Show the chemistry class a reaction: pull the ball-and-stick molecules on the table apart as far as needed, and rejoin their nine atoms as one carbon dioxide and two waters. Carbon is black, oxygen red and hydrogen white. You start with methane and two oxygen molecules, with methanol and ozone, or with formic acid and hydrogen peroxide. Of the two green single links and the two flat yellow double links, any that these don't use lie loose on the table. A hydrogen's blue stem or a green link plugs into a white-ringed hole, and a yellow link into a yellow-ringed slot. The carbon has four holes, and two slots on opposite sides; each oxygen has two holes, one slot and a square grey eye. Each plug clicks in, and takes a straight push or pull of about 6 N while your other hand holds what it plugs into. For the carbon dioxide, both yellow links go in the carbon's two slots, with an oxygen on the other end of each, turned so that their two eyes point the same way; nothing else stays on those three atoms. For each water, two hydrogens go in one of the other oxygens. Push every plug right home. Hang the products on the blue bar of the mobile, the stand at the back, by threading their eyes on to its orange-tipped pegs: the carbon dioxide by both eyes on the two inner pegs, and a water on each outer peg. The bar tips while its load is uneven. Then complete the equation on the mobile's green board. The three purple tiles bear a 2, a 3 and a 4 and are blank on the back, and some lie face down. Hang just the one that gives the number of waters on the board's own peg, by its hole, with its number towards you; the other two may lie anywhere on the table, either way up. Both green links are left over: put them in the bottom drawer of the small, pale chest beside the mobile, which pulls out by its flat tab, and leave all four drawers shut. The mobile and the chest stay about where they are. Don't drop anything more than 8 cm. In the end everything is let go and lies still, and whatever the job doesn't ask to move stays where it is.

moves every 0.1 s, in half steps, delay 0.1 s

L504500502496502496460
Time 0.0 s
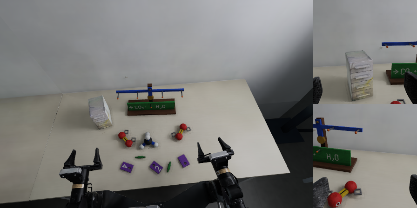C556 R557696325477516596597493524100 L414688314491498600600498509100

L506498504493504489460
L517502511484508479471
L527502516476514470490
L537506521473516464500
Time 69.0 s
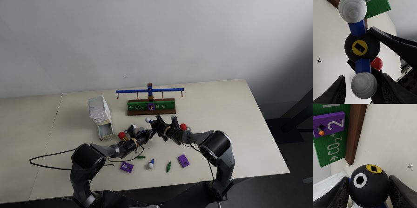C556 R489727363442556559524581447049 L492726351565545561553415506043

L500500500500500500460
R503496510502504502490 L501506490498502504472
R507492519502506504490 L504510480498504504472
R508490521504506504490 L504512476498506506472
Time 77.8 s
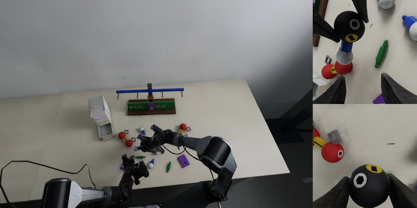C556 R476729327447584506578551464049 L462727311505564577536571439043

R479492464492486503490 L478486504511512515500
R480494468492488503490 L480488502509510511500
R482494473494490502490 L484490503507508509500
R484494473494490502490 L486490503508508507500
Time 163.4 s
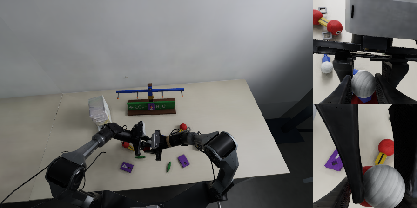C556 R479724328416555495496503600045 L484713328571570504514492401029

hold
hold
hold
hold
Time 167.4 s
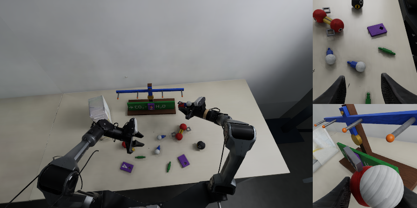C556 R531709385417526549555532577045 L475706327571570503514490401043

R511496509500502504490
R507496511
R505496514
R507496519
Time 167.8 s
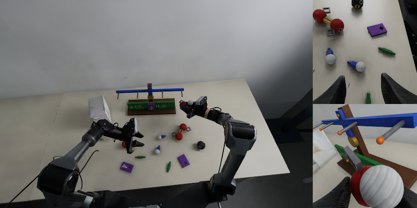C556 R533709386417525550556533576045 L475706327571570503514490401043

R505496514498502502490
R503498508
R502498504
hold
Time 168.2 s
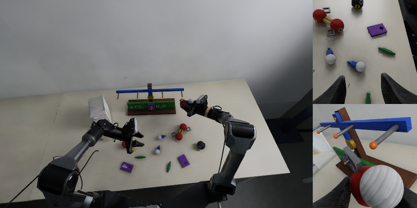C556 R533709388417525550556533576045 L475706327571570503514490401043

hold
R502500504502502498490
R504500506
R503500510
R503500516
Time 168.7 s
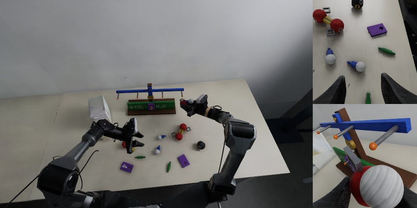C556 R533708388417525550556533576045 L475706327571570503514490401043

R503500518
R502502520
R500502520
R499502516
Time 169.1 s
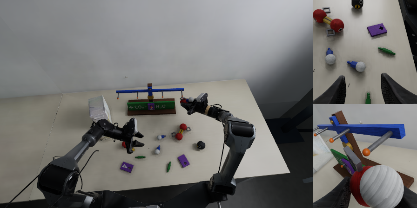C556 R534708391417524551556532576045 L475706327571570503514490401043

R499502514
R497504516500502498490
R497504516
R497504516
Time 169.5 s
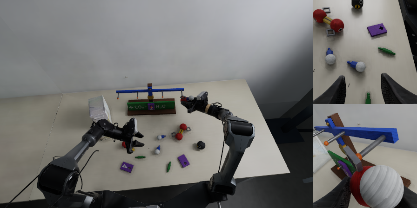C556 R535708394418524552557532576045 L475706327571570503514490401043

R497502518
R494500520
R495500516
R495502514
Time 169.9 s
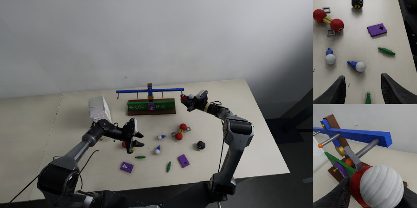C556 R535708397418524552558532575045 L475706327571570503514490401043

R495502514
R495502516
R493508512
R491514507
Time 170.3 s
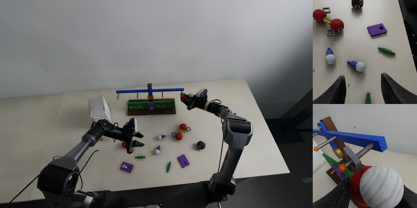C556 R535708399418524552558532575045 L475706327571570503514490401043

R492520503
R492520503
R494514504
R494512504
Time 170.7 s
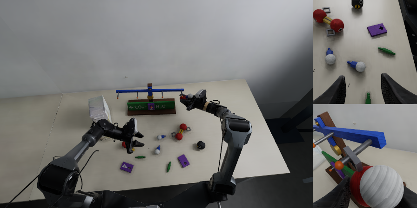C556 R534711399418525551557533575045 L475706327571570503514490401043

R494514504
R494516504
R494518502
R494514502
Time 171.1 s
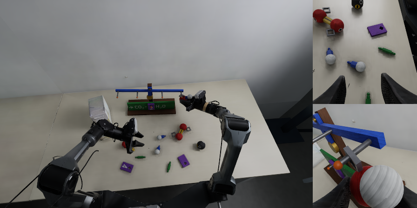C556 R534714400418525551557532576045 L475706327571570503514490401043

R494514500
R494518500
R494520500
R494522500
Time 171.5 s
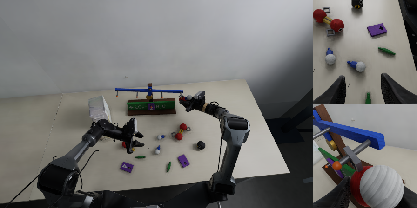C556 R533715400418525552557531576045 L475706327571570503514490401043

R494516498
R494510498
R496506498
R496504498
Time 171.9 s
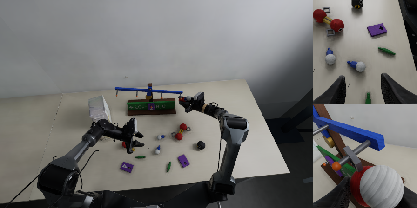C556 R533717400418525552557531576045 L475706327571570503514490401043

R496504496
R496504496
R498504498
R498504498
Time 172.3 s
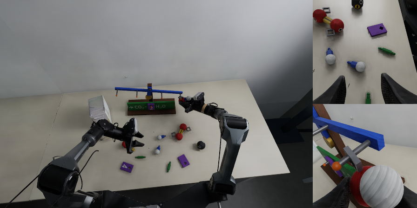C556 R533717400418525552558531575045 L475706327571570503514490401043

R498502498
hold
hold
hold
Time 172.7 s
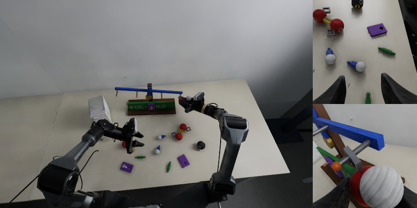C556 R533717400418525552558532575045 L475706327571570503514490401043

hold
R500502500500500500515
R500500502500500500515
R506498494500500500513 L504508496494498504485
R513496487 L507514490489496507485
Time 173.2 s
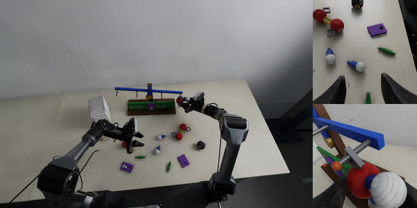C556 R533718400418525552558532575059 L475706328571570503514490401036

R524494474 L513526483479492516491
R535486465 L520540475470488524500
R535482469 L522548474468484530500
R528482474 L522550474467480532500
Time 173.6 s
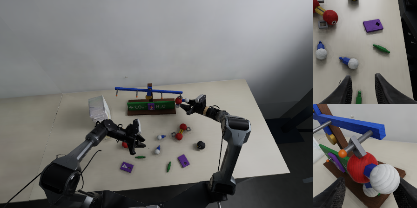C556 R537718395419525552558534574059 L478709323564577496520478404028

R517486485 L522550476469478534500
R509488493 L522550478473476536500
R504490496 L522550480477474536500
R504490498 L522548480481472537500
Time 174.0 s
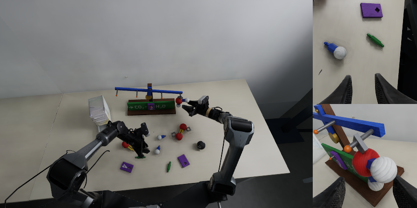C556 R538717393418525552558533574059 L481715318551585489533468411028

R504490498 L523548482485468537500
R504490498 L525546484489466537500
R504490498 L527544486495464536500
R502494498 L529542486499464534500
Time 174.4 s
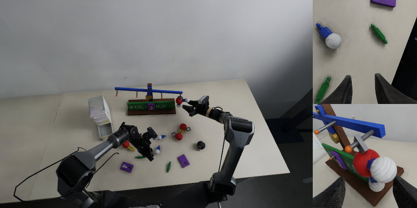C556 R538717393418525552558533575059 L485721313534593487554470421028

L533542486504462532500
L535540487506462531500
L541538487512460527500
L545534485516458523500
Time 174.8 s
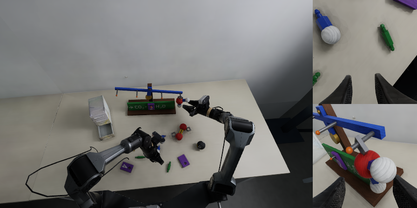C556 R539716393418525552558532575059 L491727310517598492573482434028

L551532484521458518500
L553528484523458514500
L541520491517470507500
L537516493516476501500
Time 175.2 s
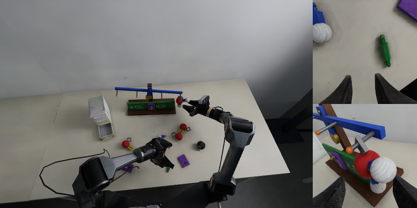C556 R539716393418525552558532575059 L499732306506600504587497451028

L533514494514482499500
L535514493514482499500
L533512490514486499500
L529510494512488497500
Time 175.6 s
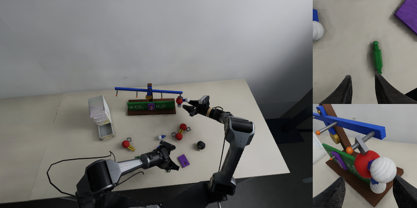C556 R539716393418525552558532575059 L503734304503599512592502461028

L520506498508492497500
L518506499506494496500
L518506497506494496500
L520508496508494497500
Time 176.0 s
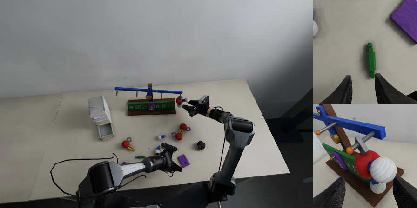C556 R539716393418525552558532575059 L506735303503599516594503467028

L523508494508494497500
L520506496506496496500
L514504499506500496500
L510504501
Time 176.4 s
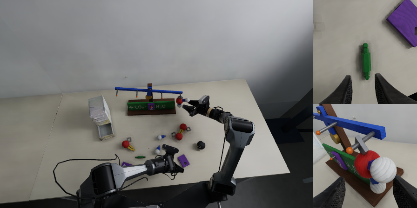C556 R539716393418525552558532575059 L508736302503598518595503470028

L508504503
L506504500
L506506500
L504504500
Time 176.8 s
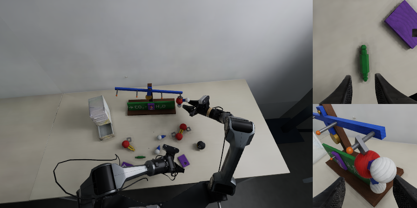C556 R539716393418525552558532575059 L509736302504598520595503470028

L502504500
L498504500
L498504500
hold
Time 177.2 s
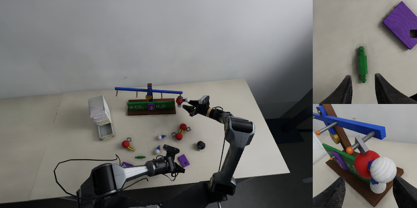C556 R539716393418525552558532575059 L510736303504598520595502469028

hold
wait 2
L502518502
L506532504
L506540506498502500500
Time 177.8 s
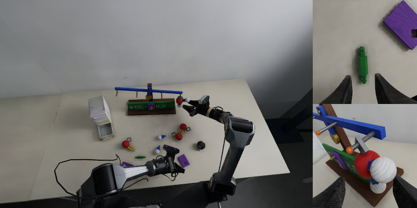C556 R539716393418525552558532575059 L510738303504598520595503469028

L506528506
L504522504
L504520504
L504520506
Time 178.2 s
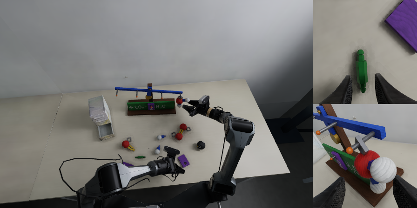C556 R539716393418525552558532575059 L510743303504598520595503469028

L502518506
L502514506
L502514506
L501516508
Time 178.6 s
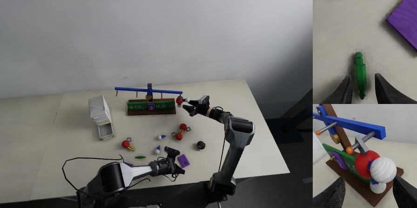C556 R539716393418525552558532575059 L511746303504598520595502468028

L499512508
L500506506
L500500506
L498498506
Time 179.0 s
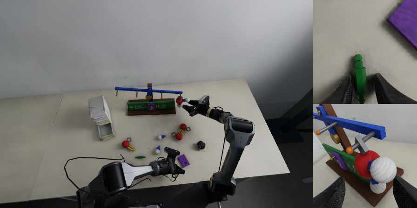C556 R539716393418525552558532575059 L511748304504598519595502468028

L498498506
L498498506
L500498504
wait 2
L500500500500502500472
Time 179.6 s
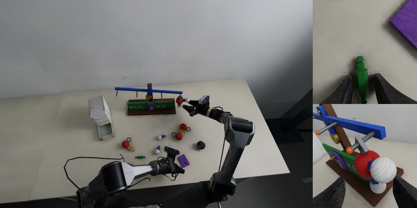C556 R539716393418525552558532575059 L511748304504598520595502469028

L500500500500500500472
L502500500500500500486
L500500500500500500487
L500498500500500500487
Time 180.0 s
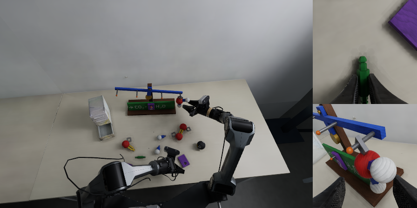C556 R539716393418525552558532575059 L511748304504598520595502468013

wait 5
L500486500
L498472502
L484450523502494502490
L473432542506488502490
L460438557508482503490
L451450564510480503490
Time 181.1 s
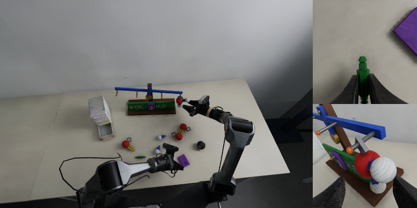C556 R539716393418525552558532575059 L508741308503598521596503471013

L447462568512480505490
L441466566512480505490
L435468561512478507490
L433468561512478507490
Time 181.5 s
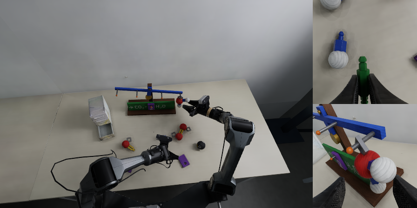C556 R539716393418525552558532575059 L501735320499596527598506481013

L431468559512478507490
L429468557510478507490
L428468555510476507490
L426468550511476509490
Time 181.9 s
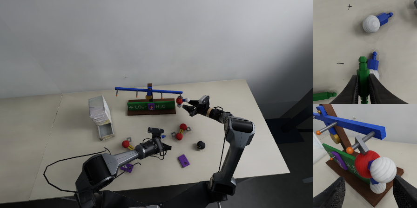C556 R539716393418525552558532575059 L490730331492594532599510495013

L422468548511476509490
L422466546511476509490
L420468544512476507490
L419468542512476507490
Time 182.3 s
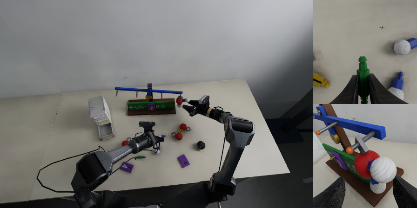C556 R539716393418525552558532575059 L480726339486592536599513506013

L417468540511476509490
L415476538511476509490
L413486537513476509490
L413492535513476509490
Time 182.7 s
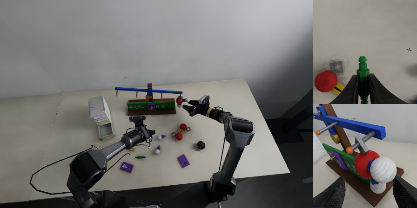C556 R539716393418525552558532575059 L467722346477589539597516519014

L415500536513476509490
L417504534513476507490
L417508534513476507490
L417512530513478507490
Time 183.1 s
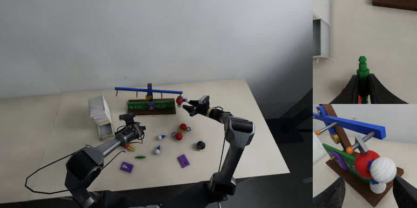C556 R539716393418525552558532575059 L451723352466585540591520535014

L416514528513480507490
L416518526513480507490
L414520521514480505490
L414522517512480505490
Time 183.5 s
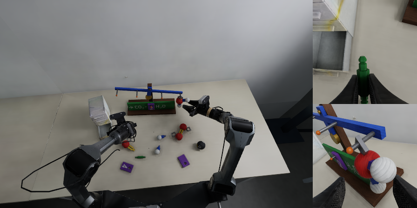C556 R539716393418525552558532575059 L439725356459581542587520545014

L415522514510482505490
L415524508510482507490
L422524502508484505490
L434524501508486505490
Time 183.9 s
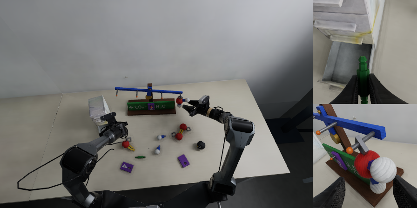C556 R539716393418525552558532575059 L424728358453578542581519555014

L448520500506488502490
L460522501504492502490
L470524500502494502490
L478524500
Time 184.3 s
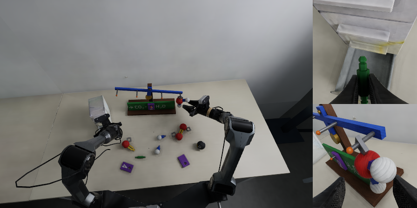C556 R539716393418525552558532575059 L416731358449576541577519561014

L482522499502496500490
L484518499
L488516497
L492516499
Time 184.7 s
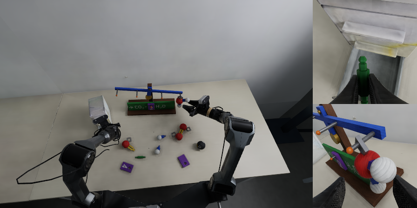C556 R539716393418525552558532575059 L413734359449576541576518562014

L494520500
L496520500
L496514498
L498508498
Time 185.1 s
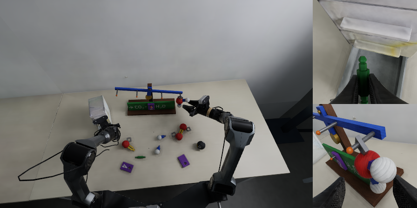C556 R539716393418525552558532575059 L413736359449576541576518562014

L498506498500498502514
L498506498500498502509
L496504498500498502506
L496502498
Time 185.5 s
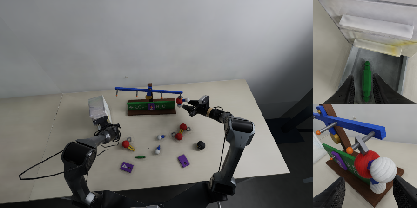C556 R539716393418525552558532575059 L412737359449576541576518563023

hold
hold
hold
hold
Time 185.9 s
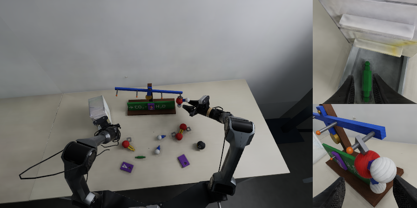C556 R539716393418525552558532575059 L412737359448575541576518563023

hold
hold
hold
hold
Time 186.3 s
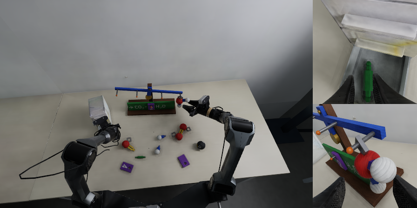C556 R539716393418525552558532575059 L412737359448575540575518563023

L500484498
L502468494
L506452480498496496500
L512442469497492490500
L524464450492486479505
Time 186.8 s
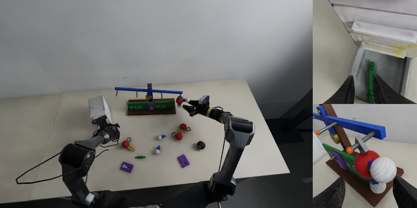C556 R539716393418525552558532575059 L411733357447575539574519564023

L533492436488480471505
L542512429487476465500
L546520423485474461500
L552520422485472461500
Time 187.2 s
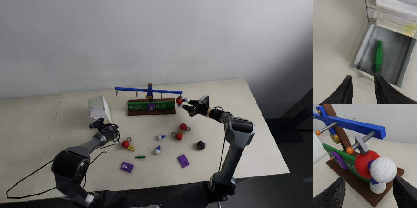C556 R539716393418525552558532575059 L416731347454585528568513572027

L558518424485474459500
L544510449490482471500
L548508452490484471500
L554506448490482467500
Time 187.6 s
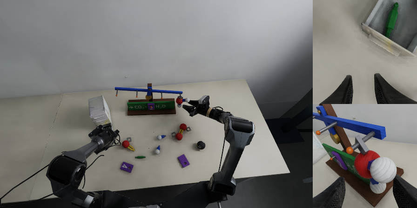C556 R539716393418525552558532575059 L423734336467593515558508581027

L567506439489478461500
L575506438487476457500
L582508450489476457500
L585508458489476457500
